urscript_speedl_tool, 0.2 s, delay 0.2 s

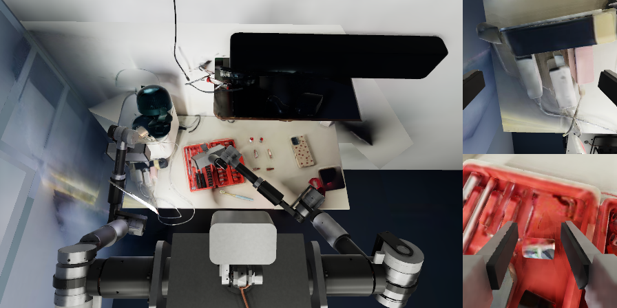R -122 1196 591, -34 76 56, 88 4 48, 30. L -403 1117 490, -1 100 2, 100 1 0, 82. Camera 1234, 1 90 44, 100 -2 0

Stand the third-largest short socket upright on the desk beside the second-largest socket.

speedl(in_tool([0.011, 0.000, -0.007, 0.00, 0.00, 0.01]), a=5) # right
rq_move(163) # right
speedl(in_tool([0.000, 0.000, 0.000, 0.00, 0.00, 0.00]), a=5) # left
rq_move(0) # left
